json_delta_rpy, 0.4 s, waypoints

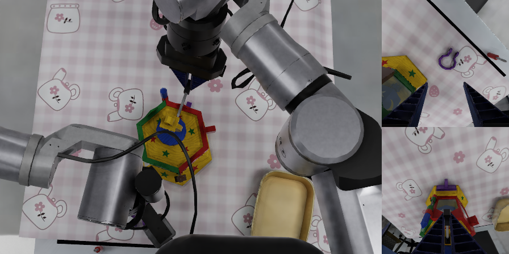R 421 26 165, -14 5 -99, -30 -95 -1, 11. L 201 130 96, -10 0 -100, -65 76 6, 64. Camera 162 15 968, 21 1 -98, 3 -100 0

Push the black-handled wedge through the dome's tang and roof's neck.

{"right": {"position": {"x": -1.7, "y": 2.2, "z": 0.2}, "rotation": {"roll": 0.3, "pitch": 0.3, "yaw": 0.1}, "grip": 0.00}, "left": {"position": {"x": -8.8, "y": 1.5, "z": -32.2}, "rotation": {"roll": -0.8, "pitch": -1.1, "yaw": -8.2}, "grip": 0.63}}
